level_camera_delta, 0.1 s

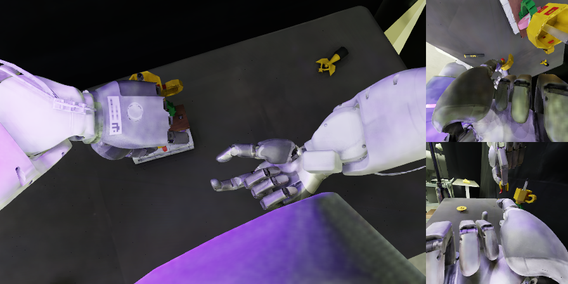R 11 593 191, -97 -25 -3, 19 -78 59, 36, tips -32 -73 202, -27 -116 199, -14 -76 99, 6 -79 90, 22 -88 79. L -79 543 218, 8 97 21, 91 -16 39, 9, tips -40 87 192, -38 103 191, -18 73 100, 1 74 93, 22 80 85. Camera 789, 0 93 38, 100 0 0

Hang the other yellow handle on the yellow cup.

R500500500500500500502t500500500i500500500 L492493505496490494491r500500500
